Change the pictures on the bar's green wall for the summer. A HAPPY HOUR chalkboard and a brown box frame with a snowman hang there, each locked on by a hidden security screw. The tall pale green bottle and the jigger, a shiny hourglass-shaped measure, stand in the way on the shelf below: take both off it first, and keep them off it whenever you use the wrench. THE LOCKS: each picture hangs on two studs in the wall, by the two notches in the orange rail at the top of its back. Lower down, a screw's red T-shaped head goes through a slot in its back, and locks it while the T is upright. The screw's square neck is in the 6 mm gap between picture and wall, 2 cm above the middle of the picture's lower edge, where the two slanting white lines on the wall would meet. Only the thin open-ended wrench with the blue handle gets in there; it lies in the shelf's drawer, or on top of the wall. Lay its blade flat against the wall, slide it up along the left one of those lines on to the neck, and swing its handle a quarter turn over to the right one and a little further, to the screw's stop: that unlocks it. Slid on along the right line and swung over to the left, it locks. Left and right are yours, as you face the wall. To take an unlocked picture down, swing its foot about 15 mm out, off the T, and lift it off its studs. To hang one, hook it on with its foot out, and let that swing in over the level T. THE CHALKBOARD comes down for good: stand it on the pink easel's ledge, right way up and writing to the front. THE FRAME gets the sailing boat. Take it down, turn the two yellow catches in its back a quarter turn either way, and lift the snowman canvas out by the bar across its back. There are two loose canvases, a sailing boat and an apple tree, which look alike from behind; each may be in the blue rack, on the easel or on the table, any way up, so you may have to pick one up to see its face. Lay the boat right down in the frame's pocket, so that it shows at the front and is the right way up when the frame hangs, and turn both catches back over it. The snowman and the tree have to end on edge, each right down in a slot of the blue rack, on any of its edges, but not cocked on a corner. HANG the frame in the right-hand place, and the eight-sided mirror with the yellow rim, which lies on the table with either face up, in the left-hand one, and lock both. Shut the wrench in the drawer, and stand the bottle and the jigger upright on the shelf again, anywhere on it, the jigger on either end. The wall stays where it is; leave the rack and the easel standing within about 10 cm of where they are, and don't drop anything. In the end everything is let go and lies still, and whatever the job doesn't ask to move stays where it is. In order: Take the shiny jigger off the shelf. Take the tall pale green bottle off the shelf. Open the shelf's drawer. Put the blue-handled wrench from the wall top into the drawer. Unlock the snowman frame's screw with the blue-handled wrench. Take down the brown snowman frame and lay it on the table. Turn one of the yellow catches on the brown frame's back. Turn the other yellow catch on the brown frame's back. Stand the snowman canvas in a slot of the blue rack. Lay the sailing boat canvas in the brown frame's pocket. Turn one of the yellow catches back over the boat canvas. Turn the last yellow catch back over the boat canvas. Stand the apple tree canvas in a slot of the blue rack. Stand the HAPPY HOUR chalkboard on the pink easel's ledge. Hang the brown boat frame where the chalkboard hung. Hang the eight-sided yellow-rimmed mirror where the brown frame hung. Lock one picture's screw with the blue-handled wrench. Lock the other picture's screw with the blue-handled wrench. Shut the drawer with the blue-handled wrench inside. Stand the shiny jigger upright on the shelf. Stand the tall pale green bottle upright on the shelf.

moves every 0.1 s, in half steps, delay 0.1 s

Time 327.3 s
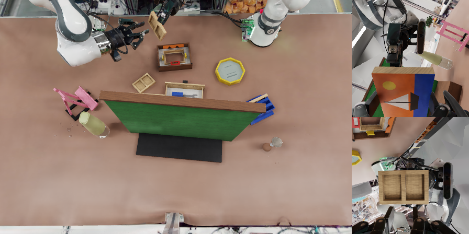C570 R462680419579520558450466580031e364591461 L472690426451500413466592518075e582600466

L492474496492504506490
L494480500494504504490
L498486504
L500492504
L502494502
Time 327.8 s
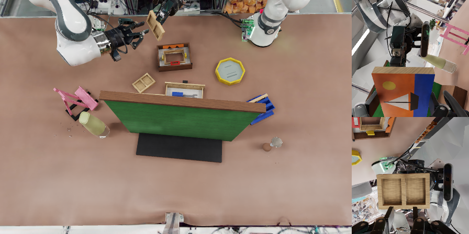C570 R462680419579520558450466580031e364591461 L470687425450496414464592516075e582600466

L504496500
L504496498
L504498498
L504498500
L504498500
L504498500
L504498500
hold
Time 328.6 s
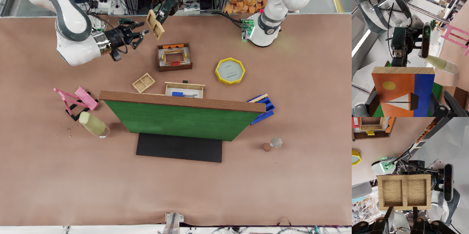C570 R462680419579520558450466580031e364591461 L470687425450495414464592516075e582600466

hold
hold
hold
hold
hold
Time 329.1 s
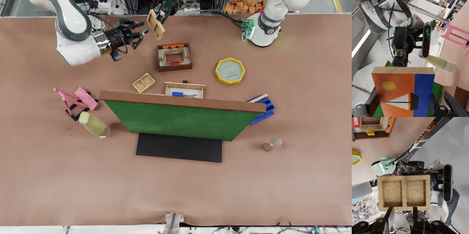C570 R462680419579520558450466580031e364591461 L471687425450495414464592516075e583600466

hold
R510504508
R522508516
R534512522498500500500
R540514530
R532512526
R520508518
R510506508
